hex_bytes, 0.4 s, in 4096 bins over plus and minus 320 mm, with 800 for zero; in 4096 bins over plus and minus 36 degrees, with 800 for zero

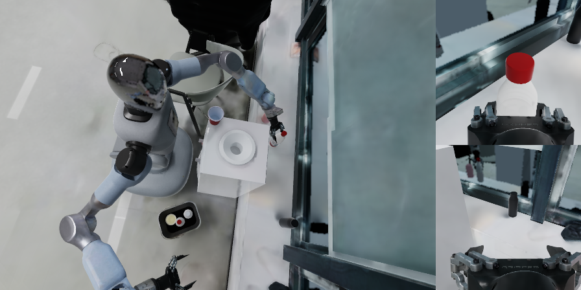R 1 1092 -202, 79 56 27, 34 -3 -94, 103. L 545 1357 492, 46 64 -62, -80 0 -59, 59. Camera 1860, 9 95 31, 100 -10 0

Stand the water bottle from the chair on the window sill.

8008008008008008000007E8800815800800800D1F
